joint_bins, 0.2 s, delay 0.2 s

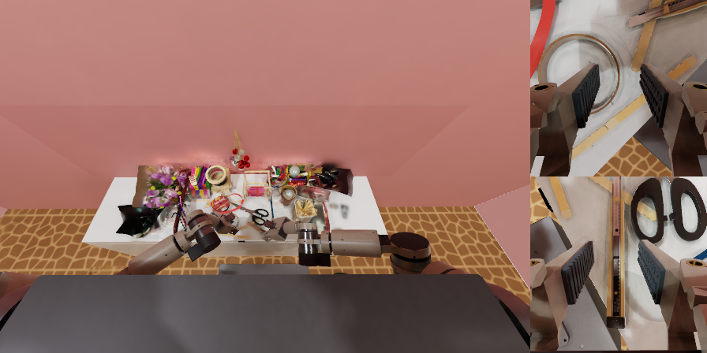R joints 137 -100 -14 56 34 -38 -151, 364 -6 45, 22 42 -88, 89 -47 0, 38. L joints -92 -103 142 -81 13 71 -7, 383 139 45, 21 -23 -95, -72 -69 1, 34. Base. Head 0 58. Camera 129 -2 878, 53 -1 -85, 0 -100 0

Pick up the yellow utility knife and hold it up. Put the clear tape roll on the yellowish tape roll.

127 125 124 119 131 135 127 125 126 130 131 135 126 121 122 94 128 128 128 128 128
